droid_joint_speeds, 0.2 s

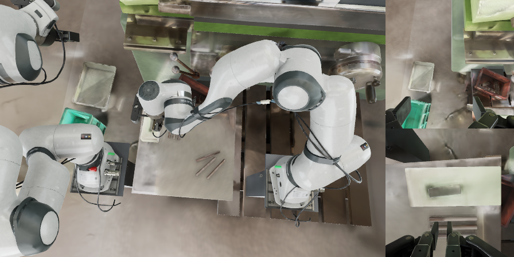R joints 31 41 45 -110 -40 134 12, 176 161 132, 1 0 -100, 100 -7 1, 17. L joints 7 -63 3 -162 -2 127 10, 352 480 463, 48 0 -88, 0 -100 0, 89. Camera -140 7 1242, 26 1 -97, 8 -100 1

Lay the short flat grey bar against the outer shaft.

[0.02, 0.06, 0.04, 0.09, -0.05, -0.09, -0.30, 0.81, 0.00, 0.00, 0.00, 0.00, 0.00, 0.00, 0.00, 0.00]
